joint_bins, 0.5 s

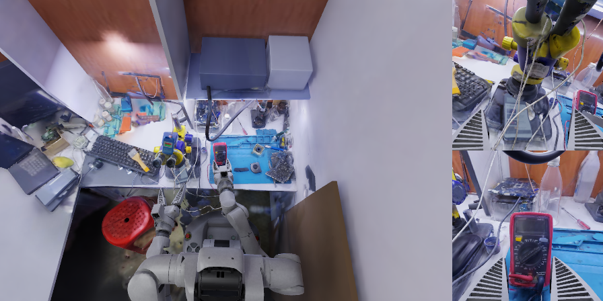R joints -63 0 -33 -130 10 -57 -31, 528 24 90, 85 15 -51, 17 -99 0, 65. L joints 125 -18 -8 -164 -17 24 -13, 342 258 177, 93 0 -37, 13 -94 32, 119. Camera 58 -6 1338, 40 0 -92, 4 -100 1

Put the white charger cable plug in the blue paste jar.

91 130 97 142 101 180 95 137 128 128 128 128 128 128 128 253
